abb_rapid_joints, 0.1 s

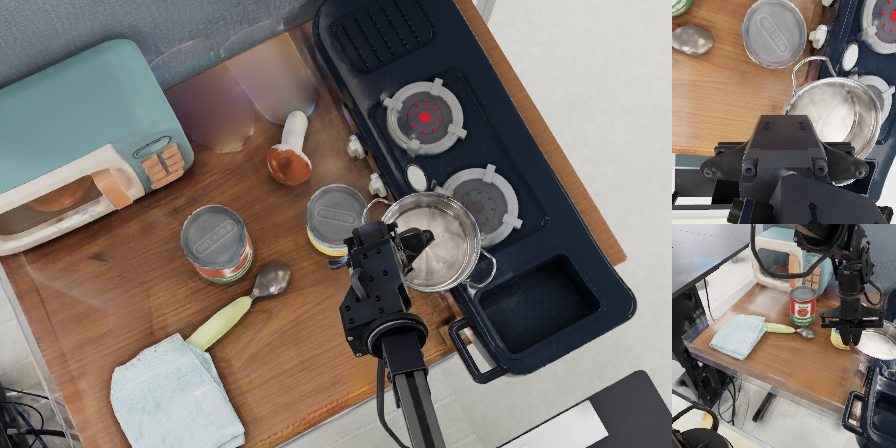R joints -14 5 26 -13 52 -22, 285 -104 96, 6 -19 -98, 22 -95 20, 8. Camera 160 19 992, 21 -10 -97, -44 -90 0
MoveAbsJ [-14.4,5.3,25.8,-13.0,52.0,-21.6], vmax, fine, tool0;
g_MoveTo 8.3;

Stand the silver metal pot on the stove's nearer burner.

MoveAbsJ [-19.4,10.7,19.5,-12.6,53.2,-23.7], vmax, fine, tool0;
g_MoveTo 0.0;
